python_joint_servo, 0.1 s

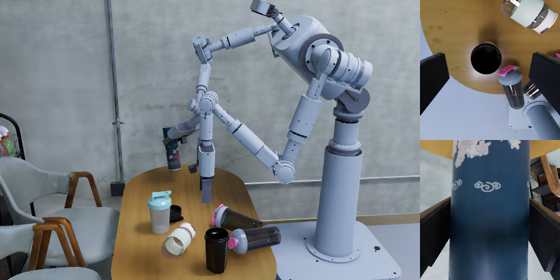R joints 27 81 -24 -78 37 94 -40, 548 -355 206, 50 -58 -64, 79 61 7, 65. L joints -155 -88 103 -114 -7 131 -16, 454 412 297, 2 2 -100, -2 -100 -2, 88. Camera 590 1770 985, -10 -93 -34, -99 11 0
right.servo_j([0.474, 1.414, -0.422, -1.361, 0.638, 1.641, -0.705])
right.gripper.move(0.065)
left.servo_j([-2.705, -1.531, 1.798, -1.988, -0.120, 2.291, -0.272])
left.gripper.move(0.088)

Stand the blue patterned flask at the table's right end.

right.servo_j([0.390, 1.477, -0.522, -1.188, 0.504, 1.628, -0.720])
right.gripper.move(0.024)
left.servo_j([-2.702, -1.534, 1.802, -1.989, -0.118, 2.290, -0.274])
